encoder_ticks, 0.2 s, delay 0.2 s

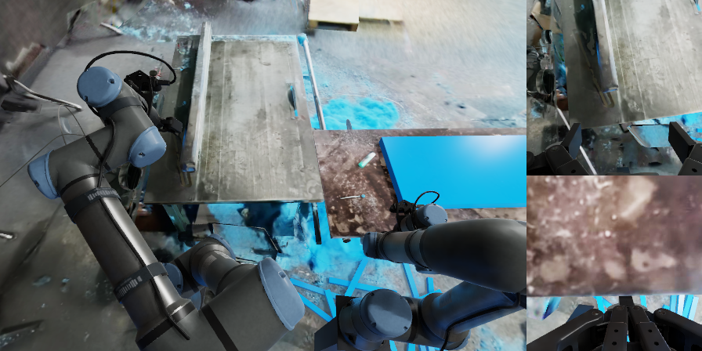R joints -92 -94 -154 -12 92 -11, 311 -438 659, 16 2 -99, 14 -99 1, 0. L joints -46 -54 -111 -85 71 40, 375 360 1088, 46 -2 -89, 1 -100 2, 88. Camera -179 24 1732, 56 4 -83, 10 -99 2
998,979,294,1907,3090,1922,0,1528,1430,787,1081,2851,2498,88

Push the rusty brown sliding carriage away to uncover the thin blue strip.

1012,940,346,1901,3089,1936,0,1528,1430,787,1081,2851,2498,88
